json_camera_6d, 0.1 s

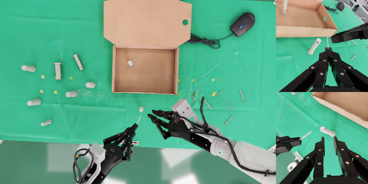R 53 80 794, -66 -26 70, 69 -57 44, 19. L -11 124 783, 62 -71 34, 77 44 -47, 2. Camera 871, -1 4 -100
{"right": {"position": [0.053, 0.080, 0.794], "rotation": [-0.288, -0.780, -0.556, 0.690, -0.571, 0.445], "gripper": 0.019}, "left": {"position": [-0.011, 0.124, 0.783], "rotation": [-0.181, -0.553, -0.813, 0.766, 0.439, -0.469], "gripper": 0.002}}

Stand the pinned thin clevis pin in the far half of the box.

{"right": {"position": [0.044, 0.082, 0.822], "rotation": [-0.504, -0.529, -0.683, 0.570, -0.798, 0.197], "gripper": 0.035}, "left": {"position": [-0.037, 0.130, 0.797], "rotation": [0.079, -0.424, -0.902, 0.777, 0.593, -0.211], "gripper": 0.000}}
